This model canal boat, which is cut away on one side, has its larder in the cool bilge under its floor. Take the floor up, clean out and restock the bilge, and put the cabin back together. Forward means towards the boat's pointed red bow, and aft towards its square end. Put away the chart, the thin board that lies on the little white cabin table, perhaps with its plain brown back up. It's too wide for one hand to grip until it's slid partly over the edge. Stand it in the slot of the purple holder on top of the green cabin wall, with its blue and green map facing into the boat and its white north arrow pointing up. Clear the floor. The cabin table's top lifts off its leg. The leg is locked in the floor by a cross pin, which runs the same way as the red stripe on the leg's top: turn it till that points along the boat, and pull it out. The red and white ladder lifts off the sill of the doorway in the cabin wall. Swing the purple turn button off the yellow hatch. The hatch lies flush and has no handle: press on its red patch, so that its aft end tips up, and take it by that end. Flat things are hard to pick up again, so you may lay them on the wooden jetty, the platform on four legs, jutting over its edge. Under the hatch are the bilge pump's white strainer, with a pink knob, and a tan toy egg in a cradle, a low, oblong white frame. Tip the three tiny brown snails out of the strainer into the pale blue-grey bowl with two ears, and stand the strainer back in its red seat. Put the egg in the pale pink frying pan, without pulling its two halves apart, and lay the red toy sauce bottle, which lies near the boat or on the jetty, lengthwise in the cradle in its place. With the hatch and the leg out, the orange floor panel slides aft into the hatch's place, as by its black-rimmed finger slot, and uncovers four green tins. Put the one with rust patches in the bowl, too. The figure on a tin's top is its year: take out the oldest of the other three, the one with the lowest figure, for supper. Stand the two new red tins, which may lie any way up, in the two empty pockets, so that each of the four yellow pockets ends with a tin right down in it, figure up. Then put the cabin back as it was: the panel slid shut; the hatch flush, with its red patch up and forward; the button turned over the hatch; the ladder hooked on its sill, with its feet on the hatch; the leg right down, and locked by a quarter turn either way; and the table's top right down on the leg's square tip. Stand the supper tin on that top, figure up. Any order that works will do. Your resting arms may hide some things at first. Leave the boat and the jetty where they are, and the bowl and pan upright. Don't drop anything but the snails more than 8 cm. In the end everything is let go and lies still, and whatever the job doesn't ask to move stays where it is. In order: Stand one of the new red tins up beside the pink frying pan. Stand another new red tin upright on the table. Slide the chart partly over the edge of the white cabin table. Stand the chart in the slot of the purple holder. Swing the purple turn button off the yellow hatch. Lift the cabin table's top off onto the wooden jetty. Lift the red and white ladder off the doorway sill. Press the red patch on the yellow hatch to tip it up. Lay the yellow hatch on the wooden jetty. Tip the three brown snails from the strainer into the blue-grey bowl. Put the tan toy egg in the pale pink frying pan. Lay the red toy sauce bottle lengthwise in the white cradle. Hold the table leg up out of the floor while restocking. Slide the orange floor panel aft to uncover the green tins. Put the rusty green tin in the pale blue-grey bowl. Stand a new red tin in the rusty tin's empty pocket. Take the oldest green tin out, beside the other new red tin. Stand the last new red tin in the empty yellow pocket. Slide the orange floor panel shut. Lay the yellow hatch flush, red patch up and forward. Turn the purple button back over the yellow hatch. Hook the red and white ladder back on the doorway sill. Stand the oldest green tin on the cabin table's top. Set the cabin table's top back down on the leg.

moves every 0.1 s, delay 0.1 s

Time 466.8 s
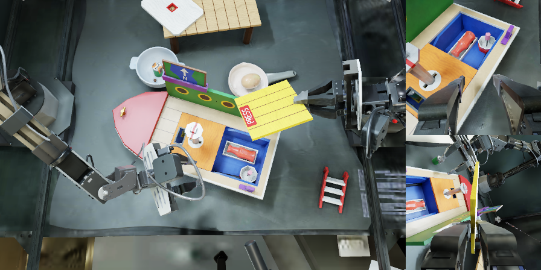C573 R546643307408540500537585462006 L500681280581553526530500405035

R489509468505510495496
R489510460507510495496
R487515462511512496496
R485521468514516498496
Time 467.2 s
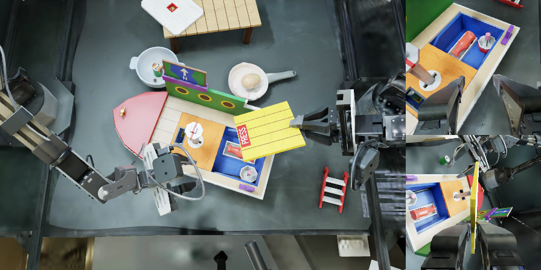C573 R544647296412546512538583460006 L500681280581553526530500405035

R489516480511511499496
R489519486512511500496
R486524489514514501496
R483532490517515501496
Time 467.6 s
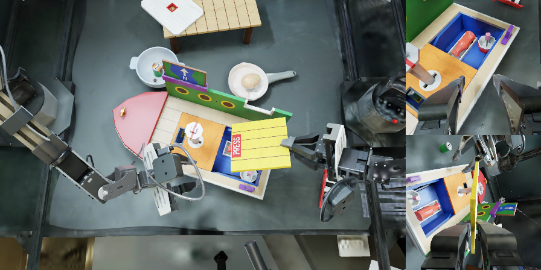C573 R541655290417546532535587465006 L500681280581553526530500405035

R483534492517515501496
R487524495512510501496
R489521498510507502496
R490520499508506502496
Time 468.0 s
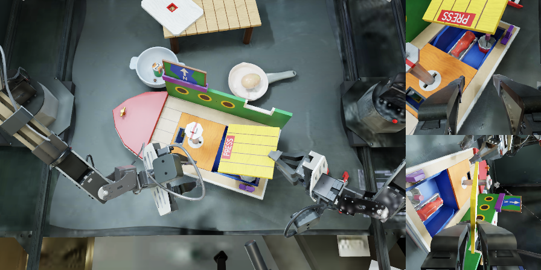C573 R538666287423540550530592474006 L500681280581553526530500405035

R490521500508506502496
R491516500507505502496
R492509501505503502496
R494507501503502502496
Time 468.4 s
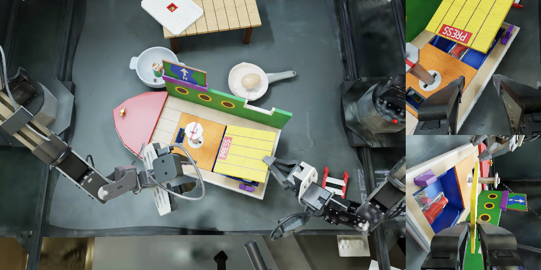C573 R536673287426535557528594478006 L500681280581553526530500405035

R495507501
R495508501
R495507501
R495507501
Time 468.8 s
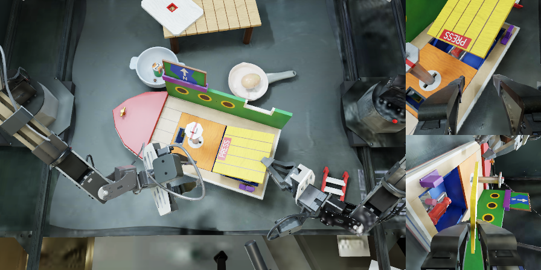C573 R536676287427534558527594478006 L500681280581553526530500405035

R495508501
R496507502
R496504502
R496502502
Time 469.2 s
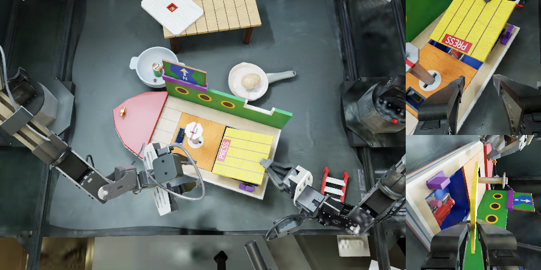C573 R536678287427534558527594478006 L500681280581553526530500405035

R496500502
R496500502
R496500502
R496499502
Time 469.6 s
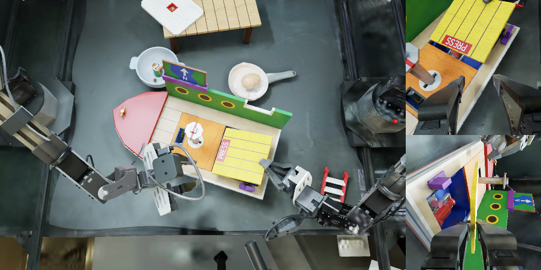C573 R535679287426534559527594479006 L500681280581553526530500405035

R498499501
hold
hold
hold
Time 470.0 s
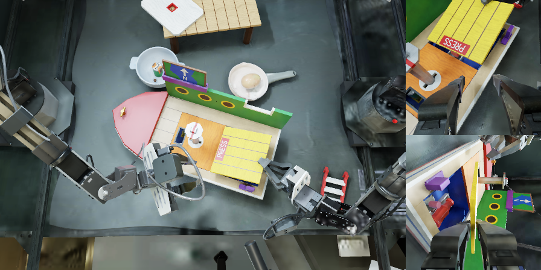C573 R535679287426533559526594480006 L500681280581553526530500405035

hold
R502502500501501495496
R504505501501502491496
R503507501500502493496
R501507501499502497496
R501506502
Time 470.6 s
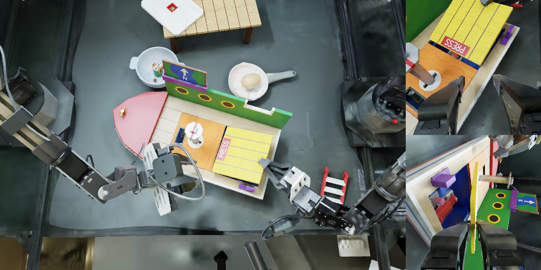C573 R535680287430537561532593481006 L500681280581553526530500405035

R501505503
R502504504
R502503505
R502503504
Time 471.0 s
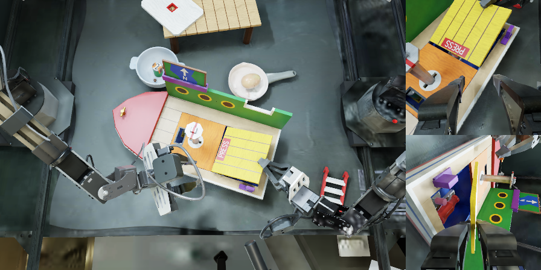C573 R535681288430538561532593480006 L500681280581553526530500405035

R502503504
R502502503
R502502503
R502502503
R502501502
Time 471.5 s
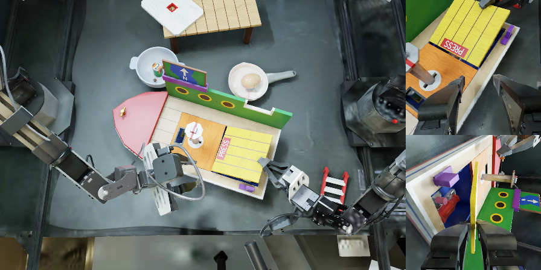C573 R535682288430538561532592480006 L500681280581553526530500405035

hold
hold
hold
R501502500501499500496
R501504501503499499496
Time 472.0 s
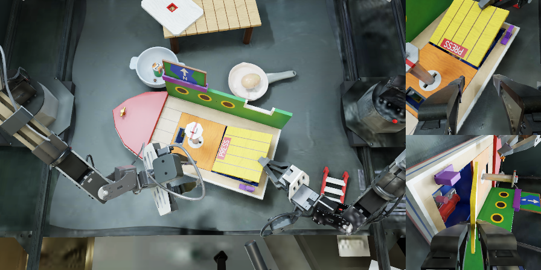C573 R536682289430538561533592480006 L500681280581553526530500405035

R501506500505498499496
R501507500506498499496
R502508500506498500496
R502509500505499501496
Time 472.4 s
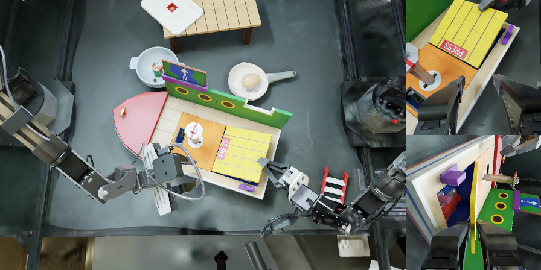C573 R536683289429535561533593485006 L500681280581553526530500405035

R502509499505499502496
R502509500505499502496
R502507500503500501496
R502504499
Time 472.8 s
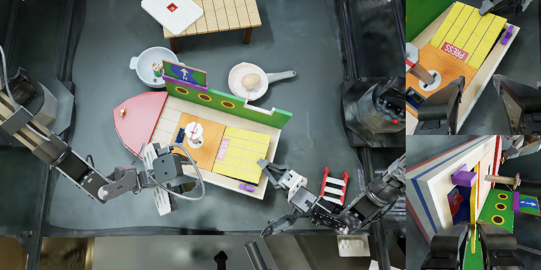C573 R536686289428531562531594489006 L500681280581553526530500405035

R501502499
R501502500
R502502500
hold
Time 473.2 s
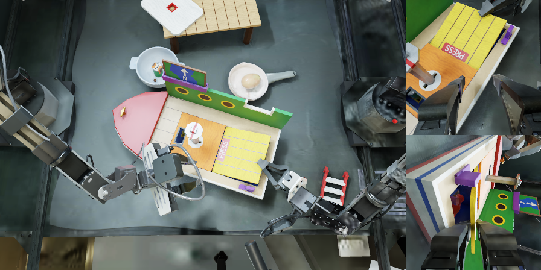C573 R536687289428530562531595490006 L500681280581553526530500405035

hold
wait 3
R498500500
R497500500
R497500500
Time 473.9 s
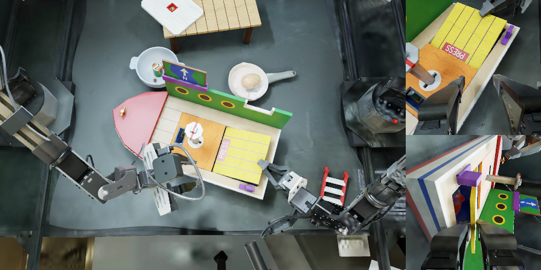C573 R536687288428530562531595490006 L500681280581553526530500405035

R498500500
R498500500500499500514
R498500500500499500513
R498500500500499500510
hold
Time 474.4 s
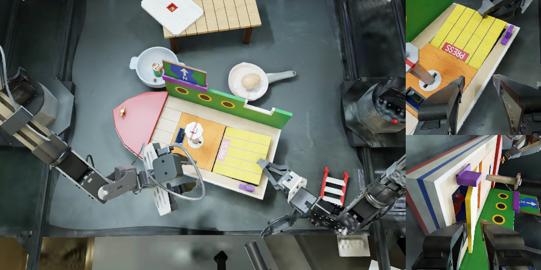C573 R536687289428530563531595490016 L500681280581553526530500405035

hold
hold
R504500497
R508500494
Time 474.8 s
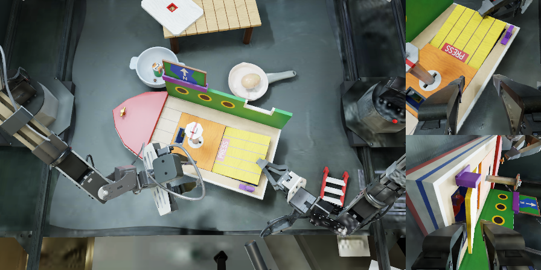C573 R536687288428530562531595490017 L500681280581553526530500405035

R510500491
R509500491
R508500490
R508500490
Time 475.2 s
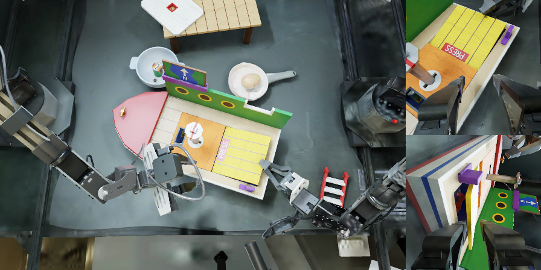C573 R537687288428530563531595490017 L500681280581553526530500405035

R509500488
R509500487
R508500488
R506500491
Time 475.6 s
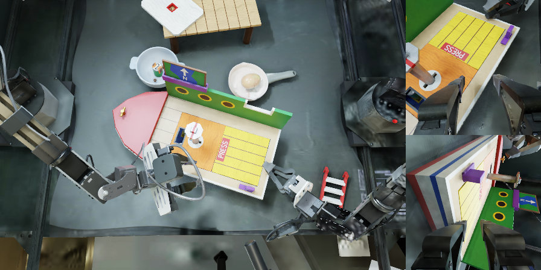C573 R539687286428530563531595490017 L500681280581553526530500405035

R504500493
R502500494
R502500494
R502500494
R502499496
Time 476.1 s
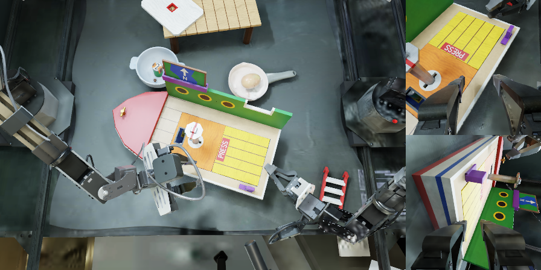C573 R540687285428530563531595490017 L500681280581553526530500405035

R501499497
hold
hold
hold
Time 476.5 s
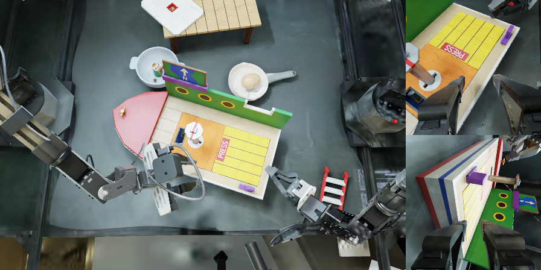C573 R541687284428530562531595490017 L500681280581553526530500405035

hold
R499492500493504501505 L489493506501506498500
R498485499487509501505 L478487512501511497500
R497480498481512501507 L471482516501514496500
R495478499479513501505 L470481518501515495500
R494480499479513500505 L473481522501514495500
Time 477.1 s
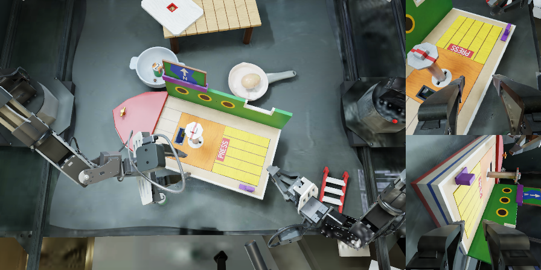C573 R541683283433539564529592474024 L492676284585550516518500402035

R494481498479512500500 L476482526501513495500
R494483497479512500500 L483482532500509494500
R494484497479513499500 L489483535500506494500
R493486497479513499500 L497485536501503494500
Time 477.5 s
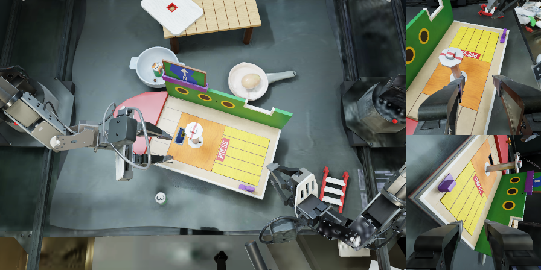C573 R540679282443554562524583450028 L484667293590543503504498400035

R492487496479513498500 L503486537501501495500
R492489495480513498500 L507487537502499496500
R492490495480513497500 L508488537502498496500
R491491494479513497500 L505495524
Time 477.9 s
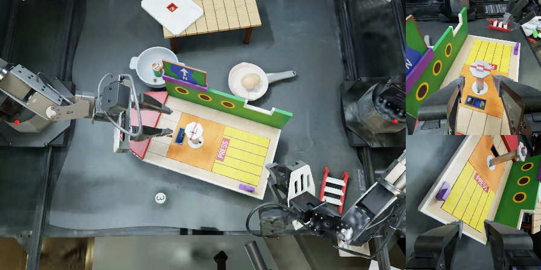C573 R539676280455569557517569429028 L485660306594535502503498400035

R490491494479513497500 L502502511
R490492493479513497500 L500505501
R490493494480512497500 L500506500
R490494493480512497500 L500506500
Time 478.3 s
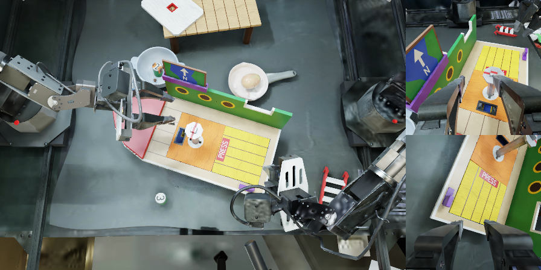C573 R537676278469583546507550414028 L486658310594533504504499400035

R489494493480513497500 L500507500
R489494493480513497500 L500507500
R489495493480513497500 L500505500
R489496492480513496500 L500503500
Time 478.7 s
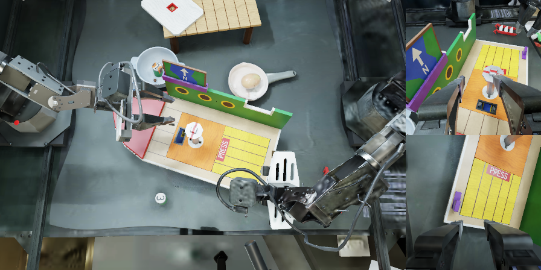C573 R535677276481593532495531405028 L486659310594533503504499400035

R488498492480513496500 L500502500
R488503493481513495500
R489508493482513494500
R491515494485512493500
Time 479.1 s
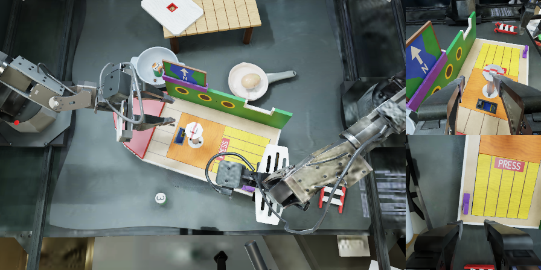C573 R533678273492599513480511403028 L486659310594534504504499400035

R491516496488509495500
R492514497491507496500
R493510498494504498500
R495509499496502499500
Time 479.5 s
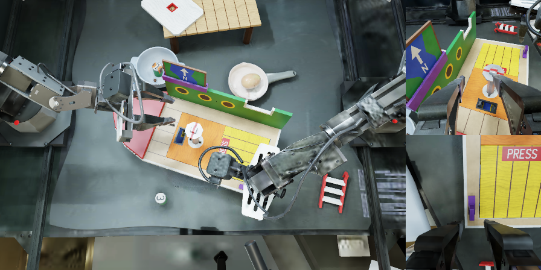C573 R532683272500600502469502405028 L486659310594534504504499400035

R495507499
R495508500
R496509502
R497510503
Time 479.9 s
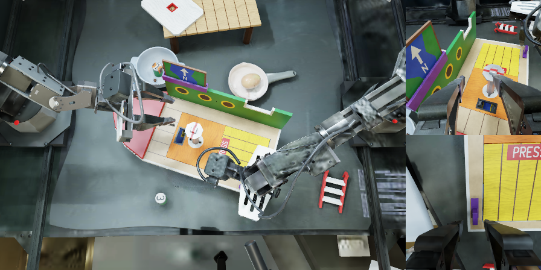C573 R531686271501600500468500405028 L486659310594534504504499400035

R498509503
R498506503
R498503503
R498502503
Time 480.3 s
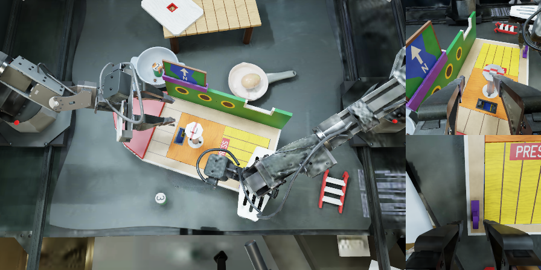C573 R531688271501600500468500405028 L486660310594534504504499400035

R498501503
R498501503
R498501503
R498500502
R499500502
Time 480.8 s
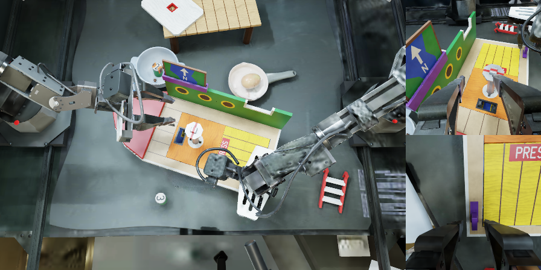C573 R531688272501600499468499405028 L486660310594534504504499400035

hold
hold
hold
hold
R500499500500500501479
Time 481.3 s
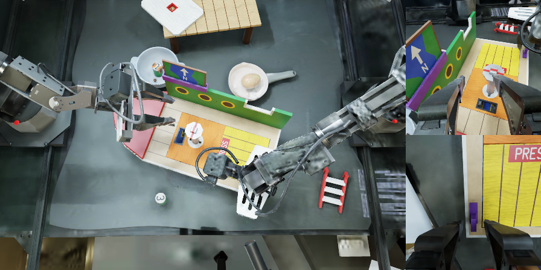C573 R531689272501600499468499405028 L486660310594534504504499400035

R500499500500500501479
R500499499500500501489
R499498499
R499498499
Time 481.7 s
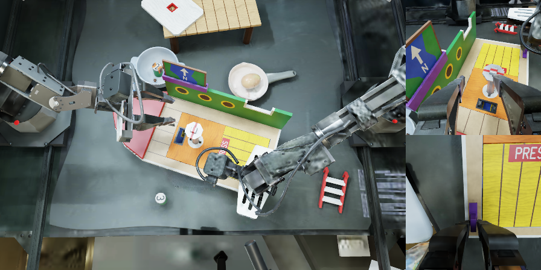C573 R531689272501600499468499405008 L486660310594534504504499400035

R499498499
R499498500500524500500
R499498500500547500500
R500499499501560500500
R500498500500563500500
R500499500500563500500
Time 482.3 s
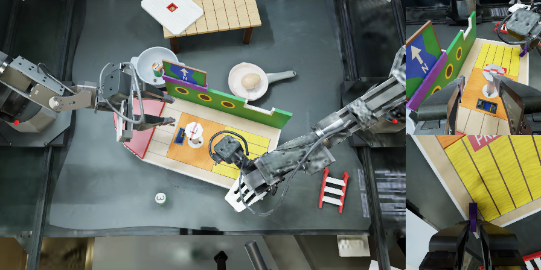C573 R531689272501600499421500438008 L486659310594534504504499400035

R500499500501563500500
R500498500501564500500
R500498501501564500500
R501499501501539500500
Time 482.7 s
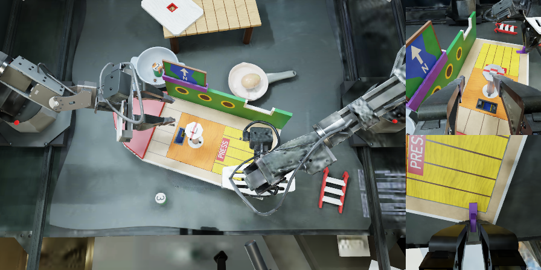C573 R531689272500600499401501517008 L486659310594534504504499400035

R500498501500515500500
R501499501500503500500
R501498500
hold
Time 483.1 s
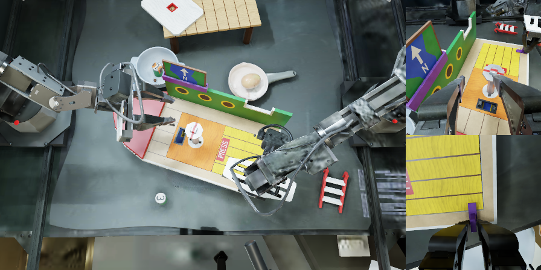C573 R530689272500600499408500539008 L486659310594534504504499400035

R502499500
hold
R501498500
hold
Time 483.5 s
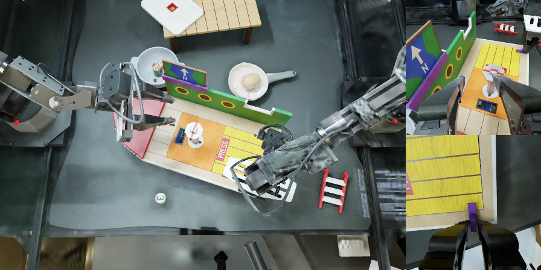C573 R530689272500600499408500539008 L486659310594534504504499400035

R501499500500501500519
R501499500500500500519
R500500500500500500512
R500503501
